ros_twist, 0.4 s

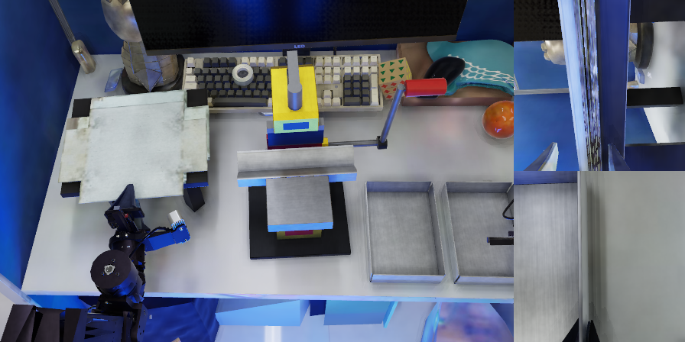R 434 -425 25, 51 -1 -86, -6 -100 -3, 2. L 496 273 142, 100 3 0, 0 0 -100, 32. Camera 3 3 1011, 52 5 -85, -2 -100 -7

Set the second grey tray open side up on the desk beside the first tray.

right_twist: {linear: {x: 0.000, y: -0.002, z: 0.000}, angular: {x: -0.01, y: 0.01, z: -0.01}}
right_gripper: {position: 0.000}
left_twist: {linear: {x: 0.000, y: 0.000, z: 0.000}, angular: {x: 0.00, y: 0.00, z: 0.00}}
left_gripper: {position: 0.032}
